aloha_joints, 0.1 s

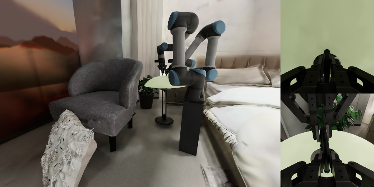R joints -138 -91 143 -153 -149 78, 319 -73 574, 64 -58 -50, -68 -74 0, 11. L joints -236 -77 97 -96 -96 -23, 372 -108 584, -21 15 -97, -54 -84 -1, 11. Camera -26 1219 664, 45 -86 -24, -88 -47 0
[-4.120, -1.337, 1.686, -1.677, -1.669, -0.394, 0.14, -2.415, -1.582, 2.494, -2.663, -2.609, 1.363, 0.13]

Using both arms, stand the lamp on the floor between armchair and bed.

[-4.117, -1.345, 1.705, -1.688, -1.669, -0.390, 0.00, -2.402, -1.566, 2.490, -2.658, -2.613, 1.383, 0.00]
